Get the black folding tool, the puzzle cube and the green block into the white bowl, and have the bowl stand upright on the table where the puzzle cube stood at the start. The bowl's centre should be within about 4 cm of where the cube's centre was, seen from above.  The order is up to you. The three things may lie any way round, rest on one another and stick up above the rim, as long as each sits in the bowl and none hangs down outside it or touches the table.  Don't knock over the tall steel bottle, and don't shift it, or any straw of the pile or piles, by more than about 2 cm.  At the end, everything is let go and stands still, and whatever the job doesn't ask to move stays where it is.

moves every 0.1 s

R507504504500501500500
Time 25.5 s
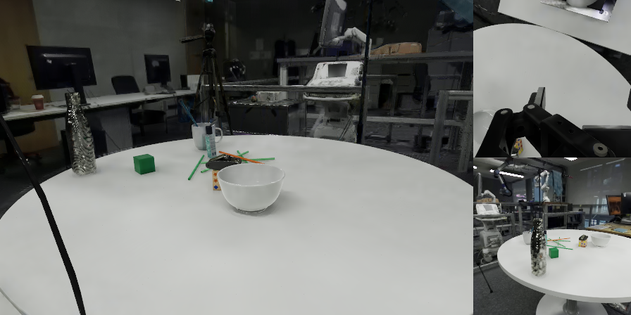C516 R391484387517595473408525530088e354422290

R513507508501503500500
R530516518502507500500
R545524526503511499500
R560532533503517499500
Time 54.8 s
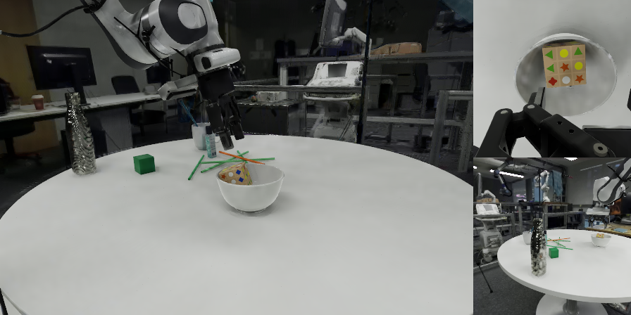C516 R497545423527596494528498596088e408424355

R423482552503514508500
R419493555503516509500
R420497556503518510500
R423498556504519510500
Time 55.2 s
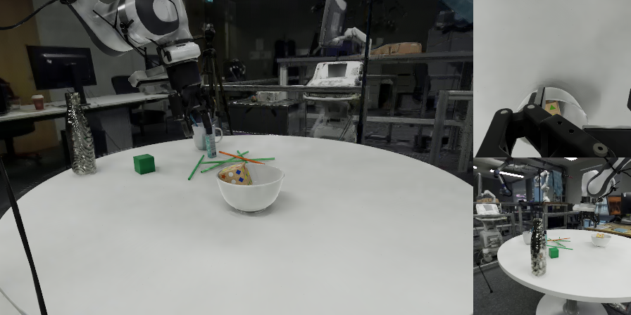C516 R474542441521598494542496590088e401423357

R427499557504520510500
R428501558504521510500
R428502559503521510500
R427502560503520510500
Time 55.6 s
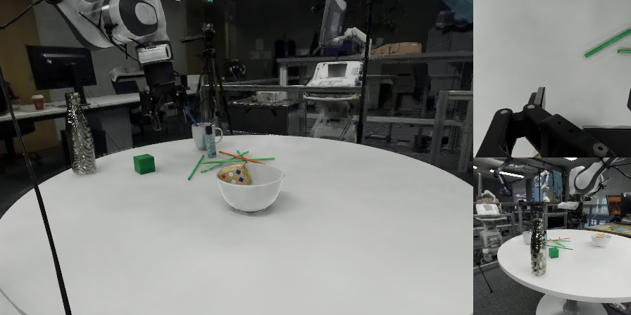C516 R453542458513599496560495580088e398425363

R427501560503519510500
R428507560503518510500
R429513559502517510500
R441530549502515509500
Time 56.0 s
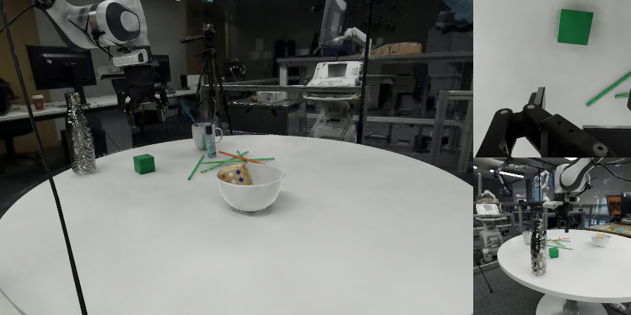C516 R432544476507600499573495568088e395430371

R453544539501513508500
R471546524500509507500
R484542515501507506500
R492525509501504505500
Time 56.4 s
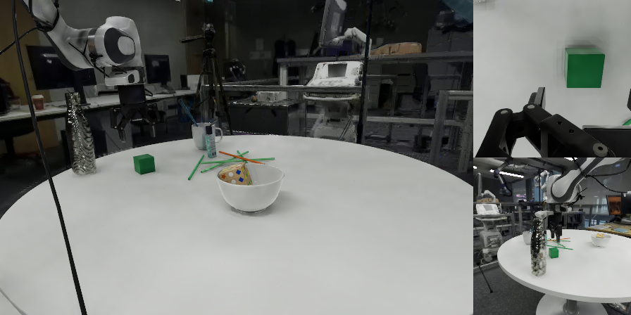C516 R424557483504600499579498561088e395438379

R494510506501503504500
R494500505501502504500
R494495504501501504500
R493496502501501504500
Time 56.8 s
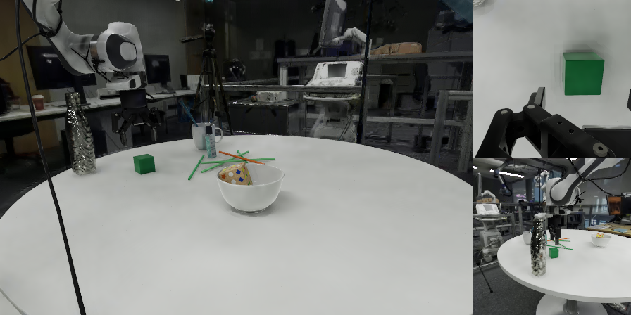C516 R424559484503600499580498560088e395440381

R493497500501501504500
R494498499500500503500
R496498498
R497498498
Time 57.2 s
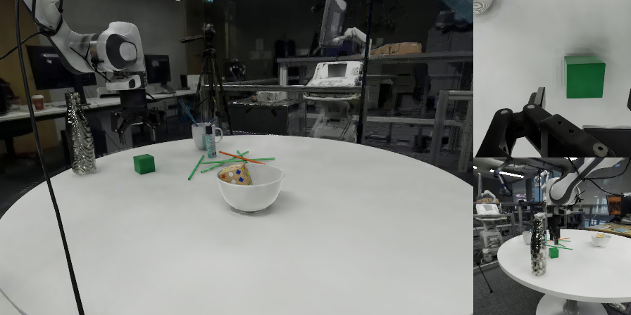C516 R423559484501600500581499559088e395440381

R497498498
R498498498
R499498497
R500498498
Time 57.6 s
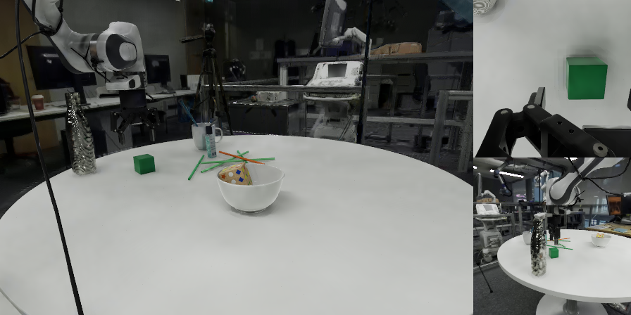C516 R422559484500600500580500560088e395440381

R500498498
R500498499
R500498499
hold
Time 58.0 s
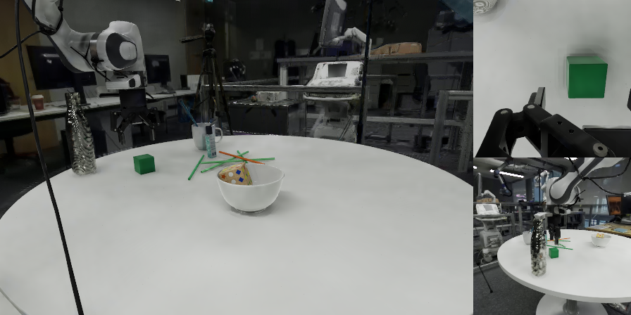C516 R423558484500600499580500560088e395439381

hold
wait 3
R503510501
R506519503500499500500
R507536504500498500500
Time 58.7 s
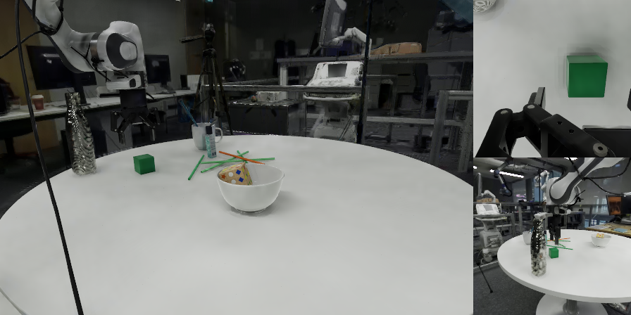C516 R423559483500600499580501560088e396440381

R509552506
R507553509
R506548511
R505532512502499499460
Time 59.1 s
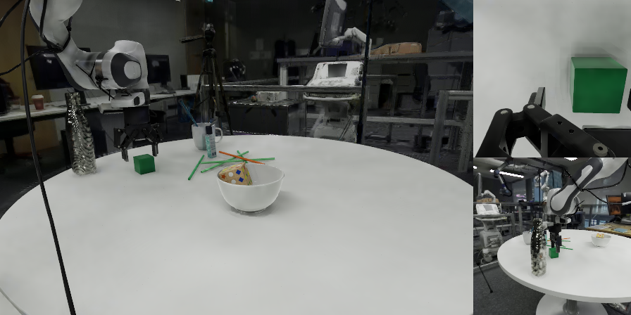C516 R424572482499600497579502561086e397445385

R505517513503499499460
R505508512503499499460
R504505511503499499460
R504505510502499499460
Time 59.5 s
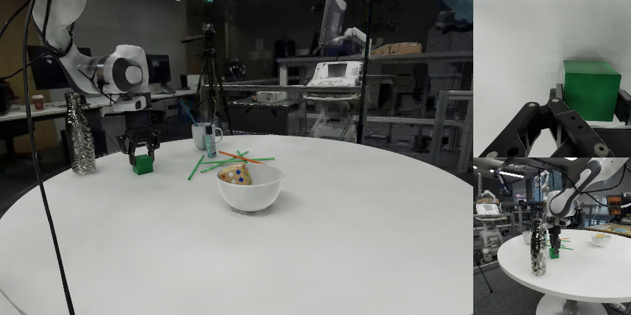C516 R424574483499600498579502562052e398447386

R503506508502499499460
R502507507502500499460
R502506506501500499460
R502506504501500499460
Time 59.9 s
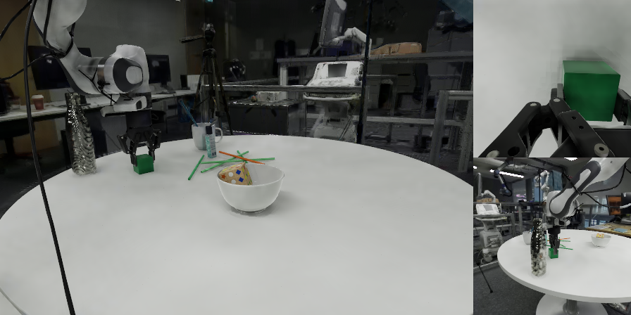C516 R425574485500600499578501562051e398447386

R501506503
R501506502
R501506502
R501506502
R501498501
R501489501
R501467501500498500490
R501445500500497500490
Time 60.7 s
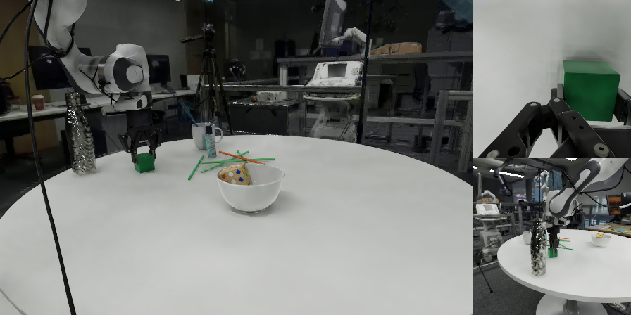C516 R425572487500600501578499563050e398446386

R506424492499494500490
R510410482498492500490
R527419464498490501490
R541435449498489501490
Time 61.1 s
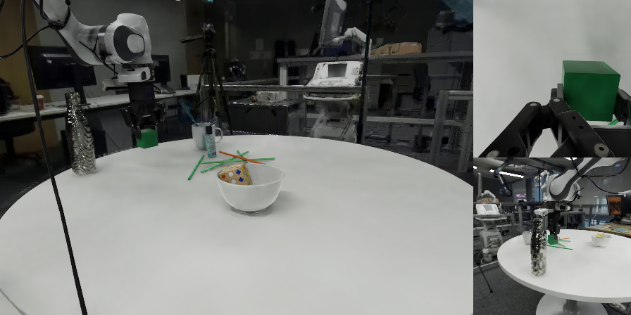C516 R431551486501600502572498569050e398439379

R554460434497488501490
R559479425497487501490
R559490422497485501490
R557492423498484501490
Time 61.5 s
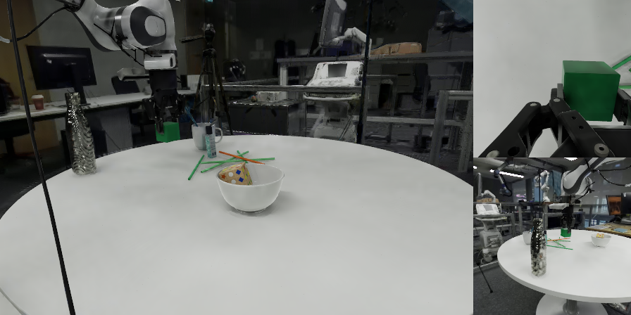C516 R452546469501600500562499578050e403432370

R557491427499484501490
R556490429500483501490
R556489430500483501490
R556489431500484501490
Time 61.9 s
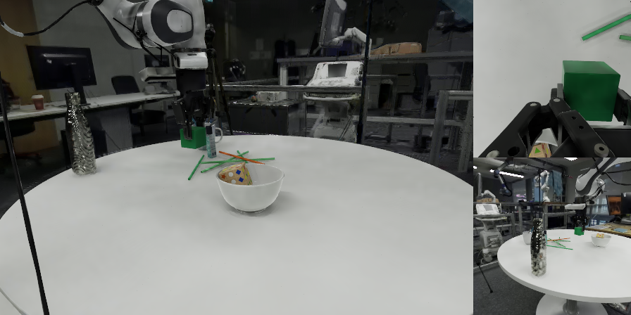C516 R474546450500600499548501588050e409430364

R556489432500484500490
R556490434501485500490
R556490435501486500490
R556490436501487501490
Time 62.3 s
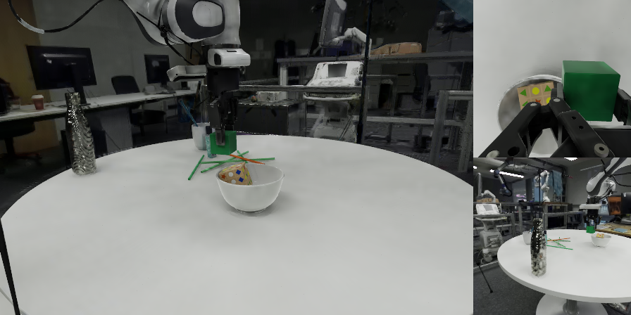C516 R495546432500600500534500594050e415429358

R553491441500488501490
R551491447500490501490
R539493461500493501490
R528494472499495502490
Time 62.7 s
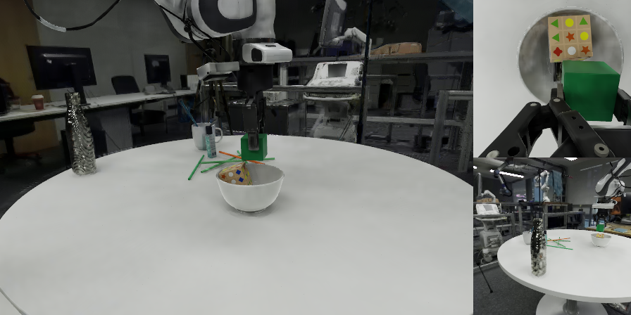C516 R511545416502600501525499597050e420430354

R513495485499497502490
R503495494499498502490
R497494498
R496494499
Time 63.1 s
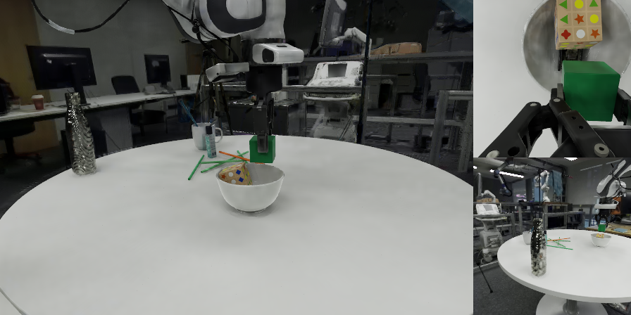C516 R515545414502600501523499597050e422431353

R495493499
R495493499
R496494499
R496495499
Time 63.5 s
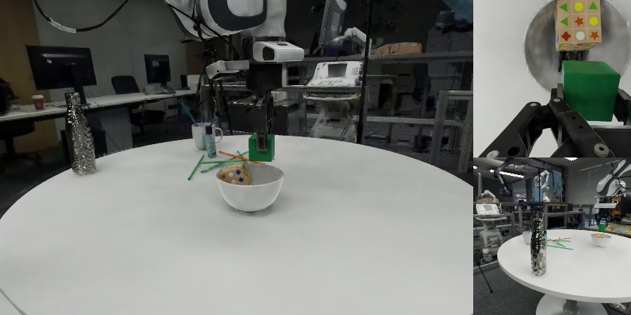C516 R514544414500600500523500597050e422431353

R497497498
R498498498
R498498498
R499498498
R499498498
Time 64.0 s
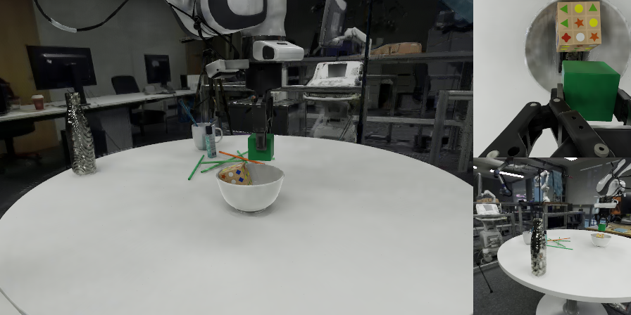C516 R514544414500600500523500597050e421431353

R499498498
R498499498
R498500499
R498501499
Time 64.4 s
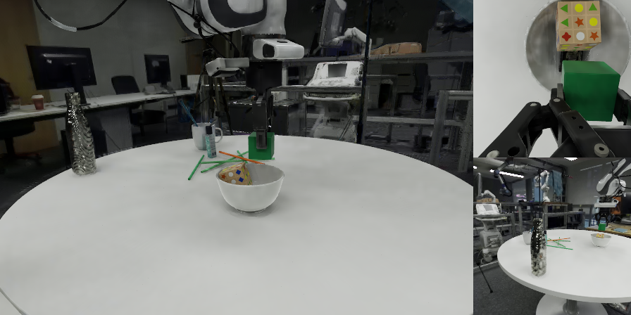C516 R514543414500600500523500597050e421431353

R498501499
R498501499
hold
hold
hold
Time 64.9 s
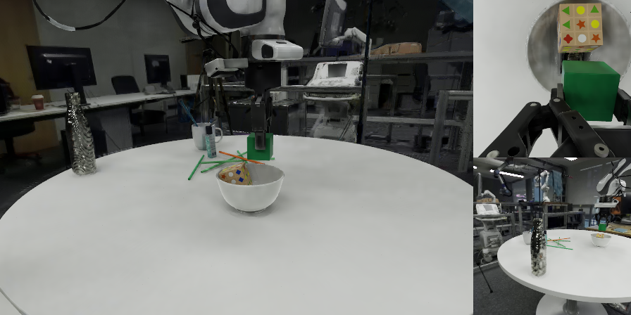C516 R513544413500600500523500597050e421431353

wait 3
R503508500
R506515499500501500490
R508532499500503500490
R511547499500504499490
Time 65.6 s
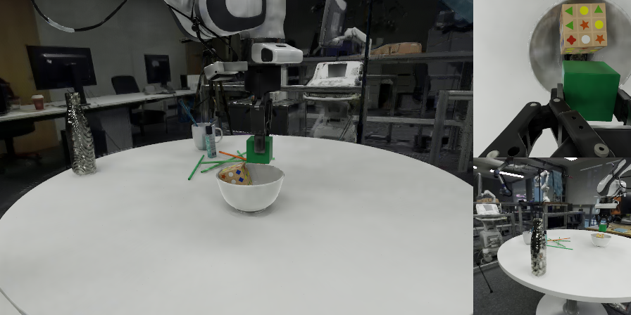C516 R513547412499600500524501597050e422431354

R510551501500503499490
R509548502
R508537504
R508527505
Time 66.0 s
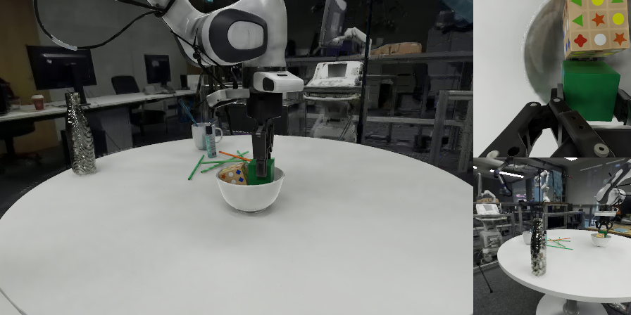C516 R514559411499600499525501597050e425436356

R507516505501502499514
R507510506501501499514
R507507505501501499514
R506506505501501499507
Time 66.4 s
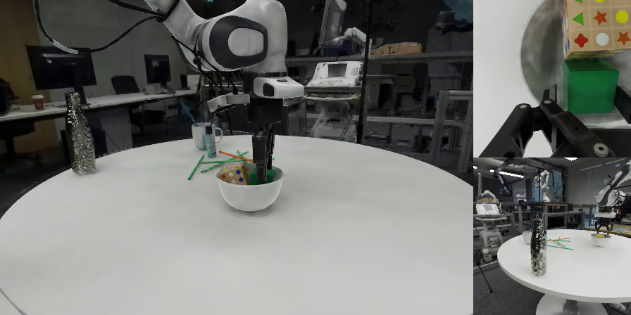C516 R514561411500600499525501597065e426437357

R506506505
R505506504
R505506504
R504506503
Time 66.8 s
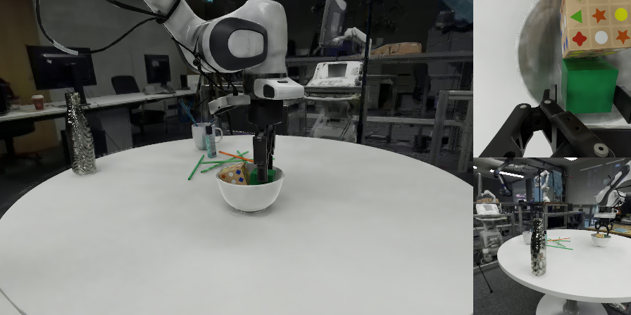C516 R515561412500600500526500597065e426437357

R504504503
R503502503
R502500502
R501491502
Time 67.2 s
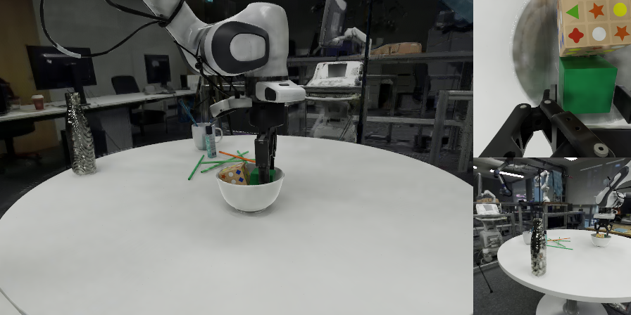C516 R516562413501600500526500597065e427438357

R500484501
R498466499
R496451497501499501500
R487443486504498501500
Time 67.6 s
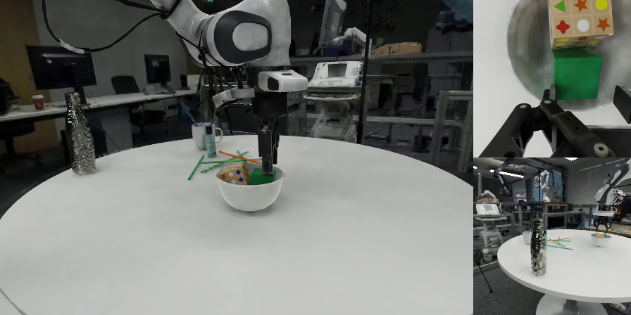C516 R518556414502600502526498596065e426436356

R478441475506496500500
R463457455510493500500
R449474438513491499500
R447498439513491498500
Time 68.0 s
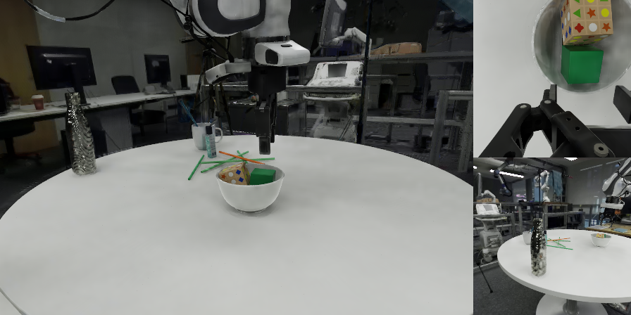C516 R514544406502599513523487597065e419427348

R449515445511492497500
R458523465507494498469
R468524481504495498469
R478515492502496498474
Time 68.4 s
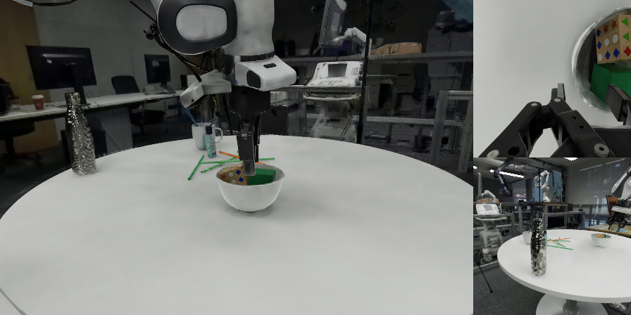C516 R506551396503598521519479596045e414422342

R485505496501496498484
R490500496501497499494
R492497495
R493497494
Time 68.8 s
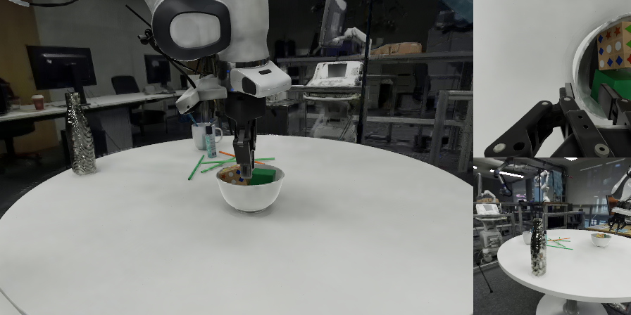C516 R504552396503598522518478596034e414422342

R493497494
R493497495
R493497496
R495497498
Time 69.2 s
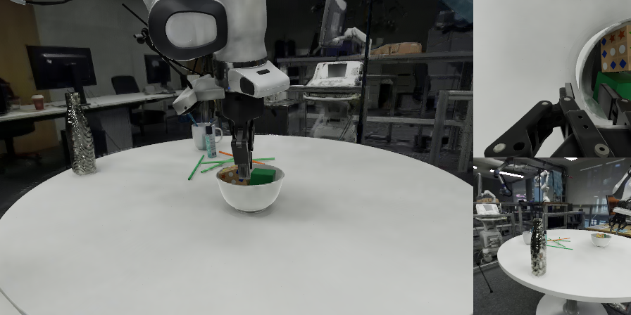C516 R503552395503597522516478596034e413422341

R497498499
hold
hold
hold
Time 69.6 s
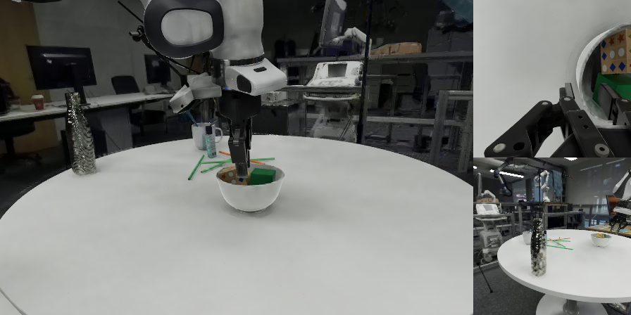C516 R502551394503597522516478596034e412421340

hold
hold
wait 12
R502499501
R501499501
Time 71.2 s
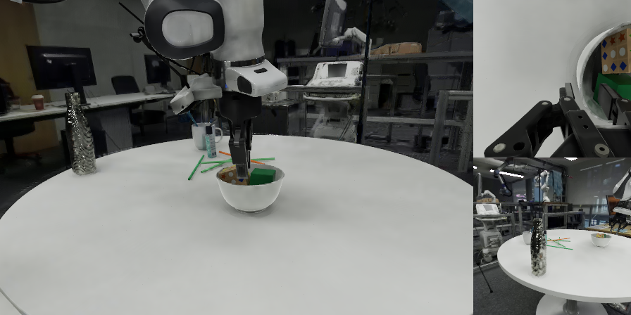C516 R503552395503597522516478596034e413421341

hold
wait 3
R499510502
R499519504
R500536508
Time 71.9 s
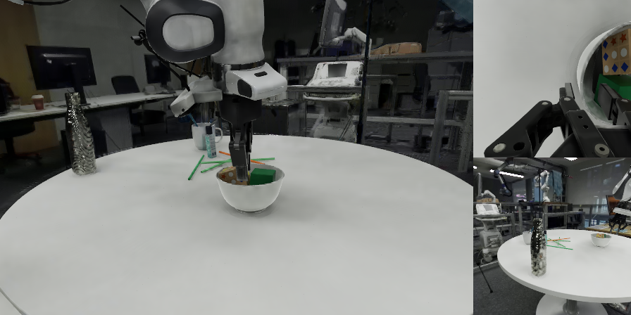C516 R502554395503597522516478596034e414422342

R502548512
R504547512
R506540511
R506524508500499499467
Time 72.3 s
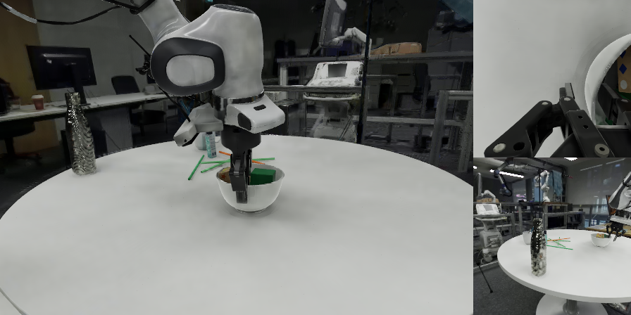C516 R502567397503598522517478596032e421427346

R505511506500499499467
R504501504500499499471
R502498502500499499481
R500500499500500499492
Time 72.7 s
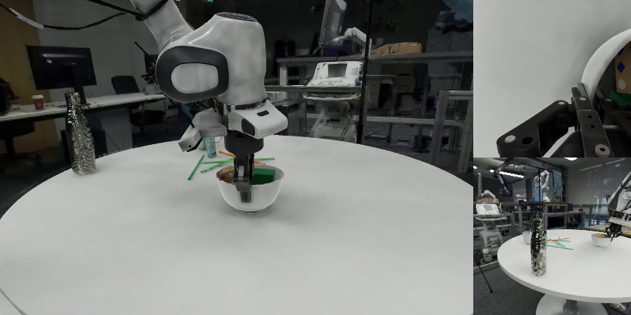C516 R504568399503597522516477596009e423429347

R499500498500500500492
R499500498500500500492
R499500498
R499500498
R499500498
R499500498
R498494498
R498487498
R494475503
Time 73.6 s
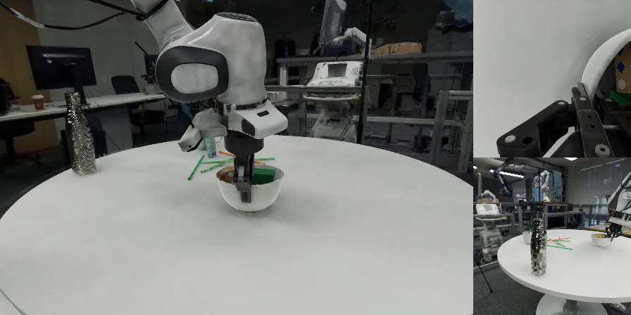C516 R504568399503597523516477596008e423429347

R490463509
R481461527501500500492
R472463543502500500493
R467468557
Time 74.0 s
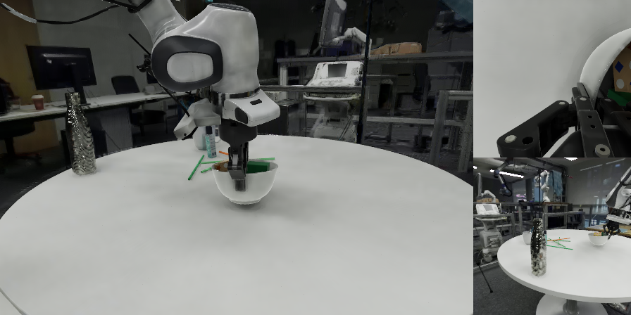C516 R500564406503597524515476596008e419427348

R465473566503501499493
R469477563503501499493
R476479557503502498493
R486480543503502497493
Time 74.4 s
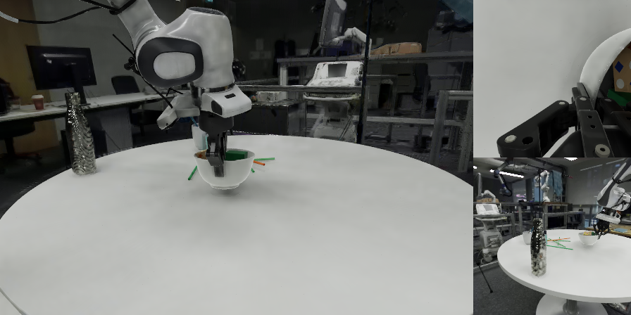C516 R488562424502597525514475596008e415427352

R494481534502502497493
R502482522502502497493
R506483515501503498493
R508483511501503498493
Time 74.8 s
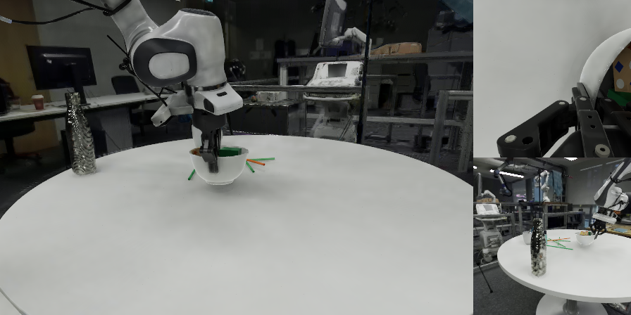C516 R485561428502597526514474596008e414427354

R509483510501502498493
R508484510501502498493
R508484510501502498493
R507485509
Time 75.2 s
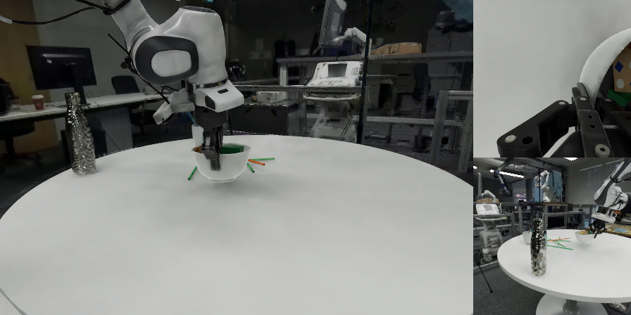C516 R487560429504596526515474595008e414427354

R503489506
R500493503
R497496500
R496498499
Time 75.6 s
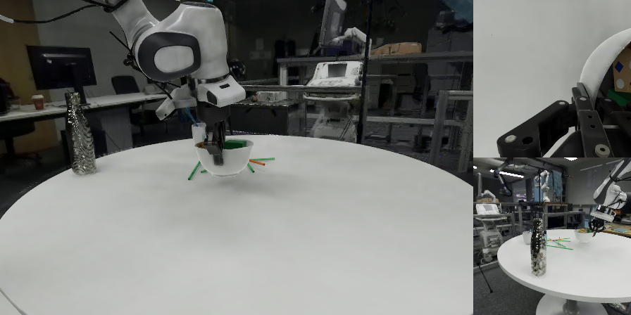C516 R488558431505596527516473595008e414427354

R496498498
R496499497
R497499497
R497500497
